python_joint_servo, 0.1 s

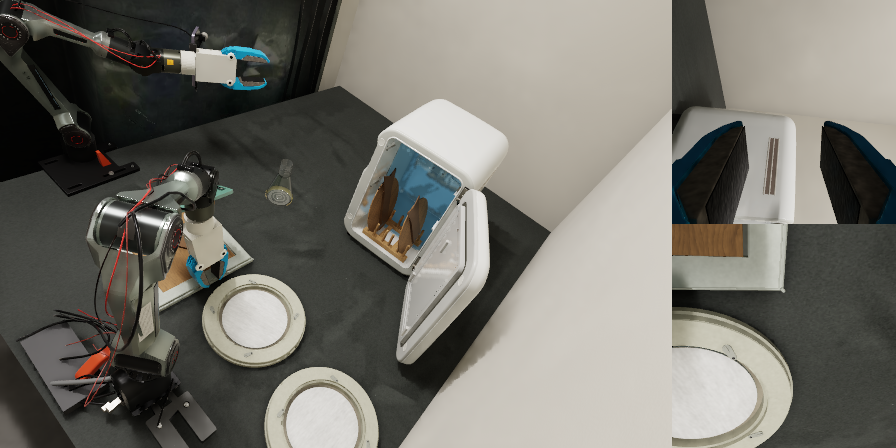R joints 37 88 -55 -1 59 85, 182 -169 34, 12 -12 -98, 96 28 9, 23. L joints 61 66 -43 9 -20 31, 460 253 322, 97 -23 2, 1 12 99, 49. Camera -44 -707 863, 52 50 -69, 83 -50 27
right.servo_j([0.646, 1.543, -0.956, -0.021, 1.022, 1.482])
right.gripper.move(0.023)
left.servo_j([1.063, 1.154, -0.749, 0.151, -0.350, 0.542])
left.gripper.move(0.049)

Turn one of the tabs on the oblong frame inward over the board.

right.servo_j([0.653, 1.575, -0.981, -0.011, 1.022, 1.486])
left.gripper.move(0.050)
